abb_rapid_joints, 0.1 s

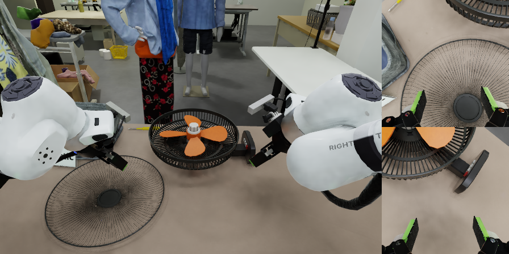R joints 23 -17 3 -157 3 172 -17, 475 -211 123, 49 21 -84, 61 -78 16, 88. L joints -19 -16 1 -158 -1 171 16, 466 229 97, 45 -18 -87, -52 -85 -9, 88. Camera -50 3 570, 83 0 -56, 1 -100 2
T_ROB_R: MoveAbsJ [23.1,-17.0,2.8,-156.6,2.9,171.8,-16.8], vmax, fine, tool0;
T_ROB_R: g_MoveTo 88.0;
T_ROB_L: MoveAbsJ [-18.8,-15.7,0.8,-157.7,-1.1,170.7,16.0], vmax, fine, tool0;
T_ROB_L: g_MoveTo 88.0;

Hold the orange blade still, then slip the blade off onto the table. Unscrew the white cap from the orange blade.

T_ROB_R: MoveAbsJ [27.1,-16.1,-1.1,-154.8,5.5,171.4,-22.1], vmax, fine, tool0;
T_ROB_L: MoveAbsJ [-18.2,-15.1,-0.6,-155.0,-1.2,167.3,12.0], vmax, fine, tool0;
